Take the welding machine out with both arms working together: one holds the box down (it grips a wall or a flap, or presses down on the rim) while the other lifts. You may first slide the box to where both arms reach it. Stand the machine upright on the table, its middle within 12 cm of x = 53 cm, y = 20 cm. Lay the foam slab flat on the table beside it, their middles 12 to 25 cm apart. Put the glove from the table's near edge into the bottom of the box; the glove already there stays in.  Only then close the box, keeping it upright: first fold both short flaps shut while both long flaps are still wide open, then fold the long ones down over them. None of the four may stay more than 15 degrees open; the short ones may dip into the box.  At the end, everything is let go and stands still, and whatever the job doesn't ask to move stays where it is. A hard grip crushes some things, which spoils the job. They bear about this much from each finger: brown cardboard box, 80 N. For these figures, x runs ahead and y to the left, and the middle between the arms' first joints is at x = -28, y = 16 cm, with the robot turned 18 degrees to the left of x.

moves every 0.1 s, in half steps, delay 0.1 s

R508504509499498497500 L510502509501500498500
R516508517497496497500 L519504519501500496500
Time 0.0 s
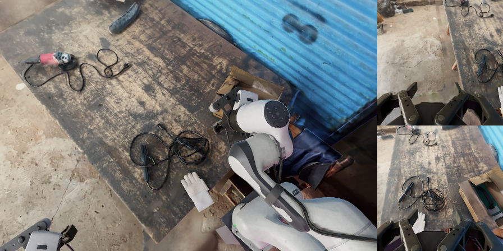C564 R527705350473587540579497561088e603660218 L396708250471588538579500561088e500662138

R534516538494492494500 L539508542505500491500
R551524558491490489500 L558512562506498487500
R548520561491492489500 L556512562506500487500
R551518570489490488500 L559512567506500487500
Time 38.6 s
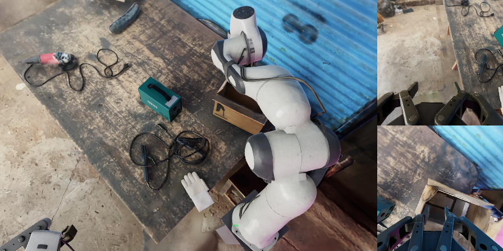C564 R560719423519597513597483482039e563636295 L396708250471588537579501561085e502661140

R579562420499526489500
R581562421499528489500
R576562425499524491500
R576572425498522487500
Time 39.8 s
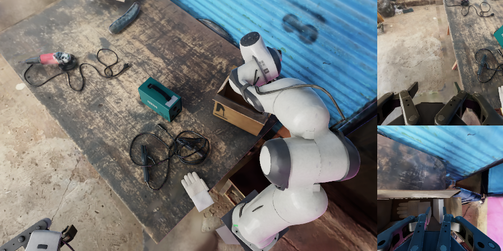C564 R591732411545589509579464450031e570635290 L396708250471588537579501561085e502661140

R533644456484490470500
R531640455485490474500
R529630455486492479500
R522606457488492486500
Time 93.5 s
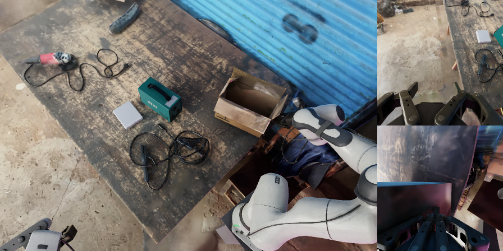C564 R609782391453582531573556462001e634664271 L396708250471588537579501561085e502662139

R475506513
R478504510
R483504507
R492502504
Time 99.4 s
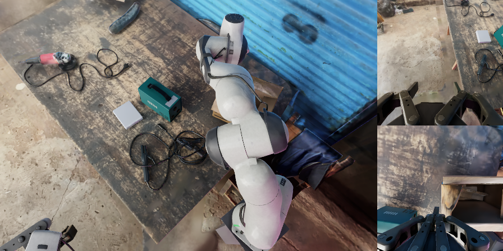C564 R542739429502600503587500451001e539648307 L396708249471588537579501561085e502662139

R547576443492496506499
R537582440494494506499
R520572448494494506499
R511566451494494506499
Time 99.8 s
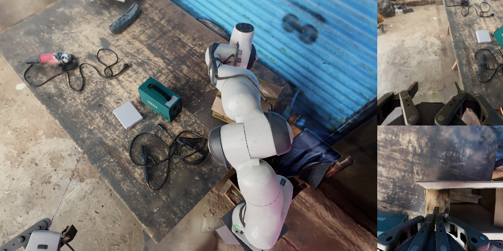C564 R553746425503600503587499450001e540647307 L396708249471588537579501561085e502662139

R503558457494494506499
R497536463494496506499
R495520469494496506499
R498490472494496506499e519484485
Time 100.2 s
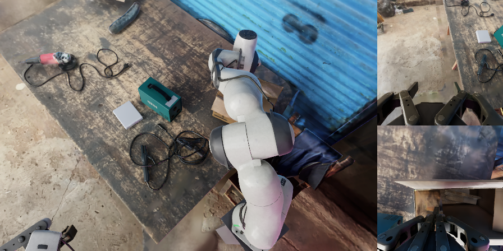C564 R556751423503600502587499450001e542646306 L396708249471588537579501561085e502662139

R505466472494496506499e530478478
R513438471494494506499
R520418469492496506499
R518416468492498506499
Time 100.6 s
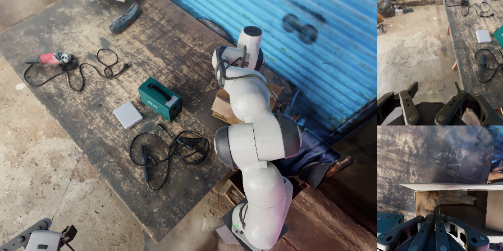C564 R559744423502600504587500451001e545644304 L396708249471588537579501561085e502662139

R514422469491498503499
R503448470491498503499
R494468471489498501499
R487492473490498499499
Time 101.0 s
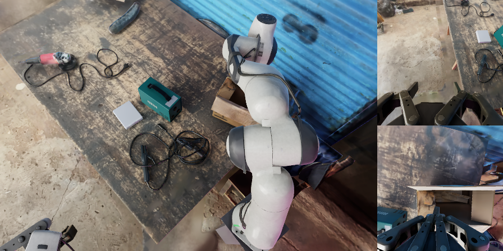C564 R565730422499600505587503452001e552640300 L396708249471588537579501561085e502662139

R482506476490498499499
R481514475490498499499
R481514475490498499499
R482514476490498499499
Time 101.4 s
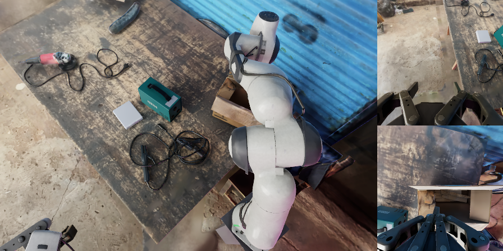C564 R565728422499600505587503452001e553640300 L396708249471588537579501561085e502662139

R482514476490498499499
R487512481490498497499
R493510489494500498499
R501508496
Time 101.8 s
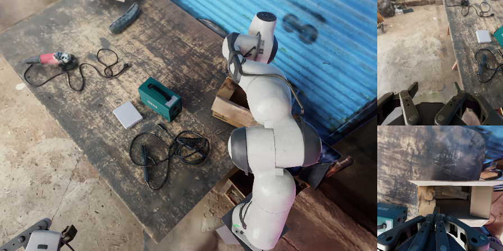C564 R562729419499600501588502452001e553640299 L396708249471588537579501561085e502662139

R506508502
R508508502
R505508504
R503506503
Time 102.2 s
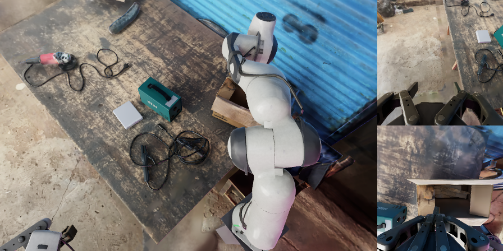C564 R563730419499600500588501452001e553640299 L396708249471588537579501561085e502662139

R501504504
R499502504
R499500504
R499498504
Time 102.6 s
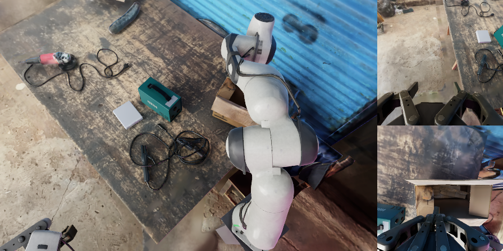C564 R563731419500600499588499452001e552640300 L396708249471588537579501561085e502662139

R499496504
R497496503
R497496503
R494496505
R494496505
R497498503
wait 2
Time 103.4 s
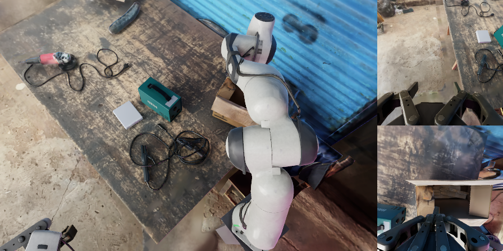C564 R563730419500600500588500452001e551640300 L396708249471588537579501561085e502662139

hold
R503492509
R509484518
R523476541
R538472560
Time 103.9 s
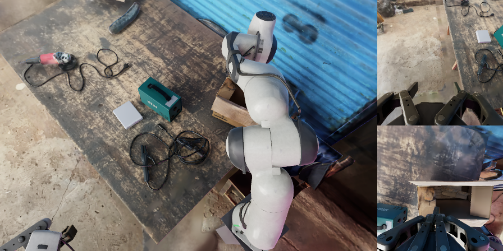C564 R563729421498600501588502452001e551641301 L396708249471588537579501561085e502662139

R535482551495500494499
R540496561494500492499
R539506569494500494499
R543510578494498494499
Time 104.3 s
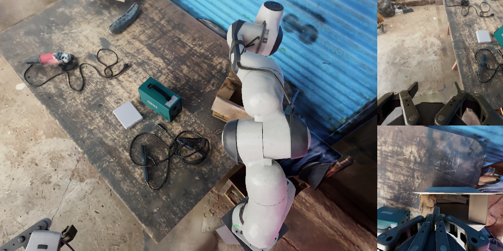C564 R568724429497600503587504452001e549645308 L396708249471588537579501561085e502662139

R550526583494498494499
R552540581494500494499
R546546573494500494499
R538562560495500496499
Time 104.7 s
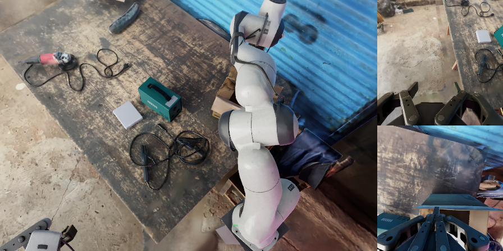C564 R574727440498600502588503452001e548653320 L396708249471588537579501561085e502662139

R529574547495500496499
R520564531
R505554504
R493544483
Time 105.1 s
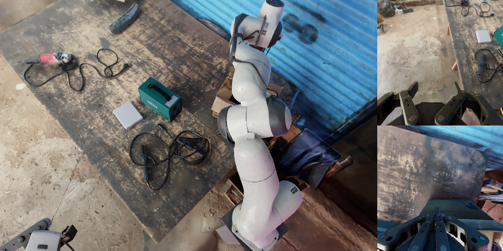C564 R577738446500600500588500452001e549661329 L396708249471588537579501561085e502662139

R474524454
R462512427e487434427
R459500410e492420412
R456500392
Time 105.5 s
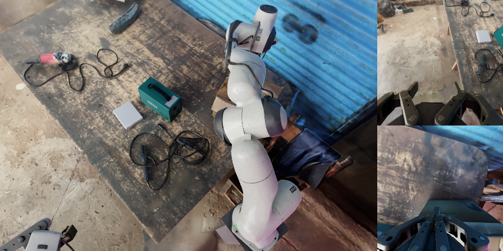C564 R574743444502600500588499453001e546660327 L396708249471588537579501561085e502662139

R455506381
R458516380
R457532382
R457548384
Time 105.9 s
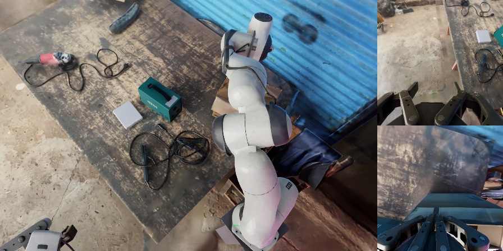C564 R568743433502600502588499453001e544652316 L396708249471588537579501561085e502662139

R466546401
R475538419
R482528431
R489508446502502501499
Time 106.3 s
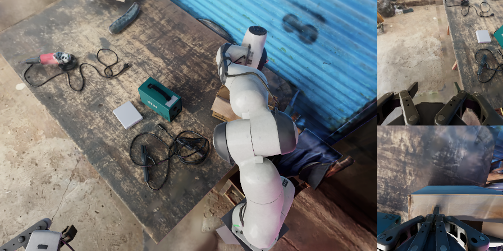C564 R563749423501600501588500452001e544646308 L396708249471588537579501561085e502662139

R491490455505504497499
R489468455514506494499
R483452453522510490499
R474446444524510491499
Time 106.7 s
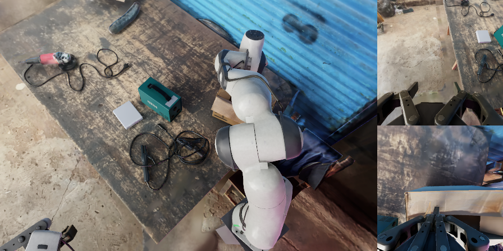C564 R564747421508600506587496450001e547643302 L396708249471588537579501561085e502662139

R457468436521506498499
R441490427522504505499
R438508437517500514499e722482448
R427504431524500512499e690496442
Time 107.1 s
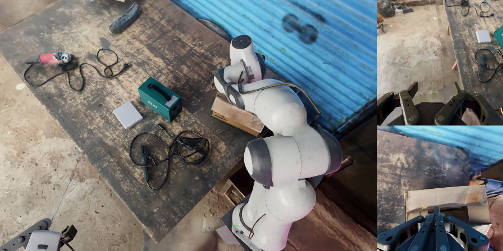C564 R564739416523596517582490444001e564635291 L396708249471588537579501561085e502662139

R429486425530502503499
R437484432530504497499
R434488423531504495499
R438492418532504491499
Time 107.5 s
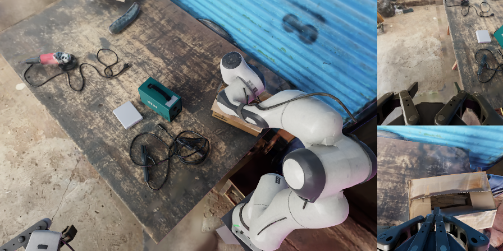C564 R556740407526593527580495440001e582634284 L396708249471588537579501561085e502662139

R445494416531504487499
R444496409530506484499
R449498409533506483499
R457496417531506482499
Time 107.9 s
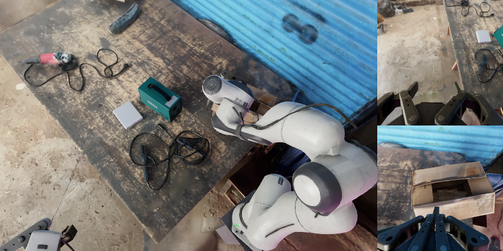C564 R547741396535586538577497437001e585634279 L396708249471588537579501561085e502662139

R459506422533506481499
R462516425534506479499
R464520434533506481499
R465538445532506477499
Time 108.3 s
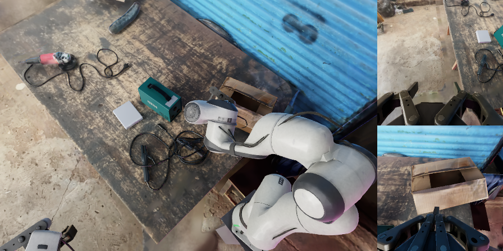C564 R540744384545576547574498432001e582634277 L396708249471588537579501561085e502662139

R465552458534506473499
R469554472532506472499
R475568486533506468499
R482576498536506465499
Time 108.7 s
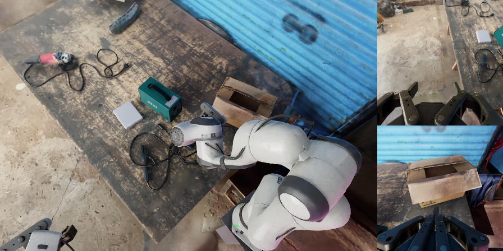C564 R537752376556565552569498428001e571633279 L396708249471588537579501561085e502662139

R486558510532502472499
R496554532529502473499
R508550549526500477499
R525538562522498482499
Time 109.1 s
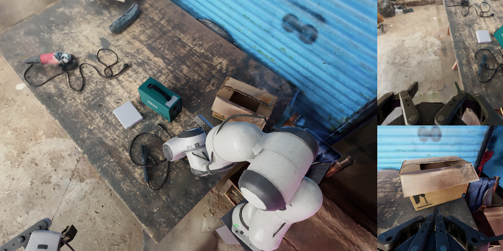C564 R538764374566551556565498424001e551636286 L396708249471588537579501561085e502662139

R532528565518496489499
R533520561513496493499
R530512553509496499499
R519508546506494502499
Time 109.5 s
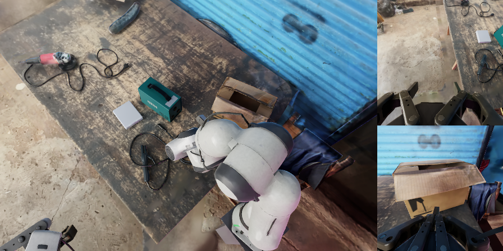C564 R544769382571541557564497423001e540640291 L396708249471588537579501561085e502662139

R511506537505494504499
R507508531505492504499
R504508528505492504499
R499508523503492503499
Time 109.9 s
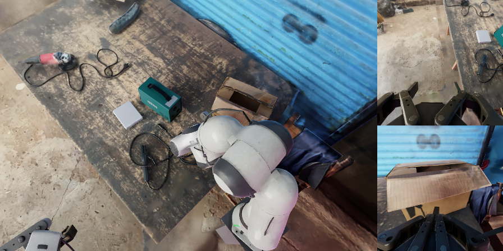C564 R548769386571541557563498423001e540641293 L396708249471588537579501561085e502662139

R499508523504492501499
R499508523504492501499
R500510525504492501499
R498510520503492503499
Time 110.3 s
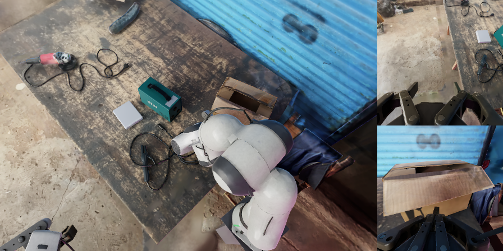C564 R550769387571541557564498423001e540642293 L396708249471588537579501561085e502662139

R495508517503494503499
R491506514505494504499
R488504513505492504499
R488504513503492503499
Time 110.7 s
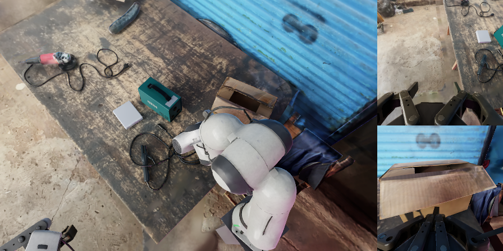C564 R551770388571541557563498423001e540642294 L396708249471588537579501561085e502662139

R488506511504492501499
R493504508504494501499
R496504505
R497504501
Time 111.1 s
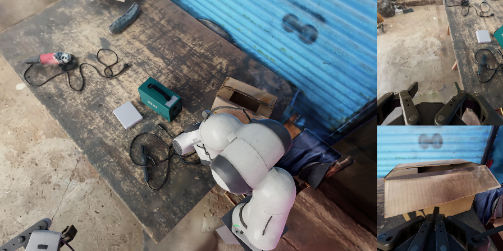C564 R550770390569541560566500425001e539642294 L396708249471588537579501561085e502662139

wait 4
R500494500
R501488503
R500476500
R499462497
R494440492497500501499
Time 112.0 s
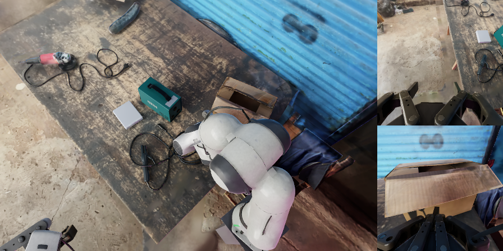C564 R549771390569540561566500425001e539642294 L396708250471588537579501561085e502662139

R493420483
R490400478491498508499
R491390470485496514499
R499388470474492521499
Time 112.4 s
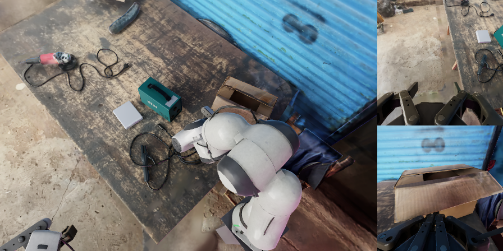C564 R547763392567541562567501426001e546639292 L396708250471588537579501561085e502662139

R513390473468492530499
R526404485460490536499
R531420495456488541499
R534442506453486542499
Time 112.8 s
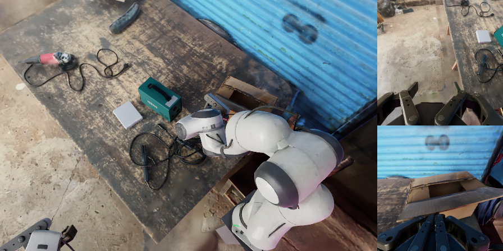C564 R547747395559555559571500429001e566634284 L396708250471588537579501561085e502662139

R531456514453484542499
R527472527454482540499
R523482541456482539499
R523502553457482537499
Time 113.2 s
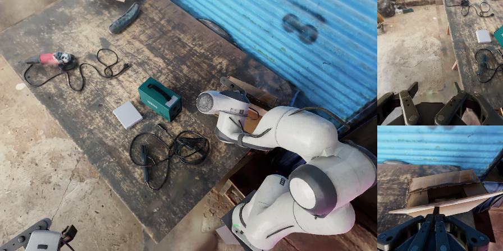C564 R553741399542577547575499434001e583634279 L396708250471588537579501561085e502662139

R523520562458482535499
R510520547470486522499
R509530553476488516499
R502542555475488513499
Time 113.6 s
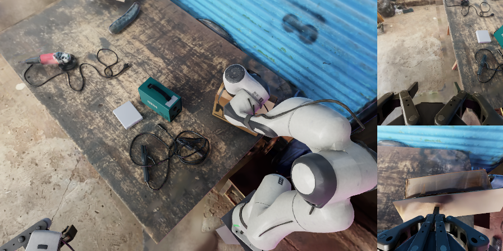C564 R560743407524591534580502440001e585635282 L396708250471588537579501561085e502662139

R500542552477488512499e361502563
R508532555484490503499
R503518543493494496499
R498514527495496494499
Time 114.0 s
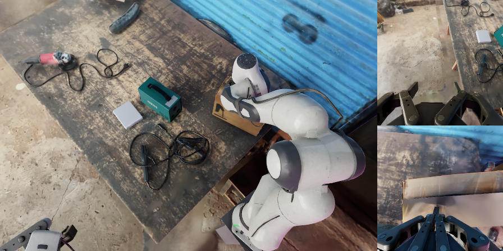C564 R562749413514596525582503443001e573634289 L396708250471588537579501561085e502662139

R490486512
R489462501495496503499
R497424484494496505526
R504392468494496505526
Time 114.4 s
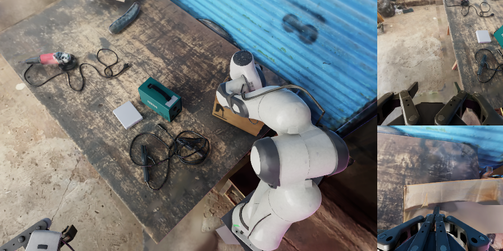C564 R563748417519595525583498444001e567635291 L396708250471588537579501561085e502662139

R508370448496498511540
R509360430497498518540
R512376428497496518540
R508396433497496518540
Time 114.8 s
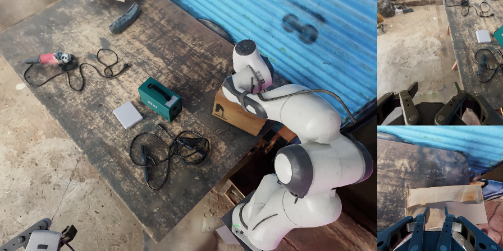C564 R567732413522595524582495443044e580634285 L396708250471588537579501561085e502662139

R497436449498496514538
R489466463497496510525
R484488472496496505513
R482498476
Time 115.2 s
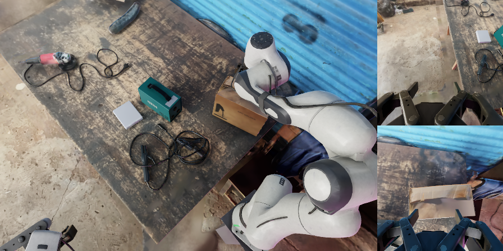C564 R570721409517596524583500444087e592636277 L396708250471588537579501561085e502662139

R482500476
R484500476
R486500479
R490498484
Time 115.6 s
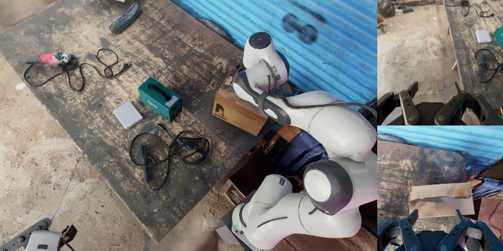C564 R568722408517596523583499444088e593636277 L396708250471588537579501561085e502662139

R493498489
R496498492
R497498495
hold
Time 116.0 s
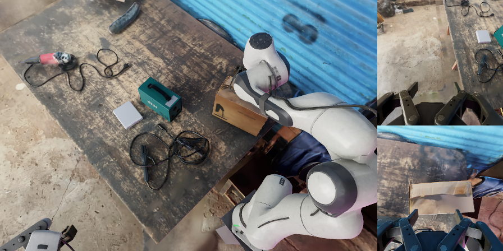C564 R568721406515596523583500445088e594636276 L396708250471588537579501561085e502662139

hold
hold
R499502504
R499502504
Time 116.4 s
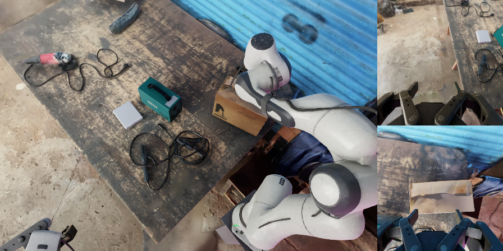C564 R567721405514596523584501445088e595637276 L396708250471588537579501561085e502662139

R501502504
R503502505
R503502503
R503502503
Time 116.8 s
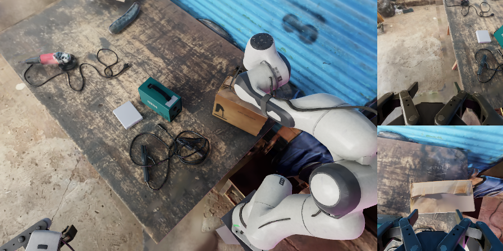C564 R567721405514596523584501445088e595637276 L396708250471588537579501561085e502662139

R503502503
R503502503
R503502503
R501502503
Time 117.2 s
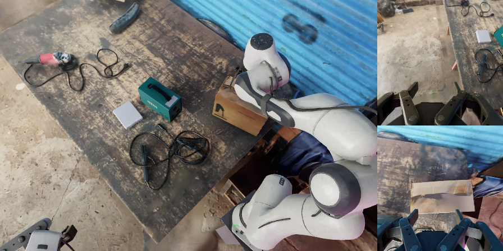C564 R567721405514596523584501445088e595637276 L396708250471588537579501561085e502662139

R501500504
hold
hold
R501500504
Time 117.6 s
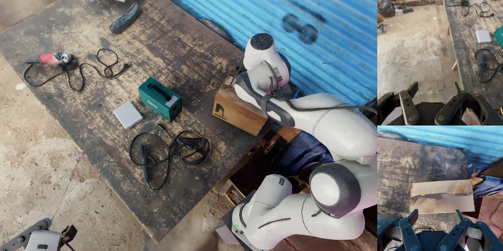C564 R567721405514596523584501445088e595637276 L396708250471588537579501561085e502662139

R501500504
R501500504
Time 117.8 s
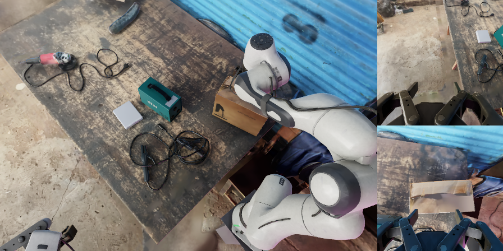C564 R567721405514596523584500445088e595637276 L396708250471588537579501561085e502662139

done
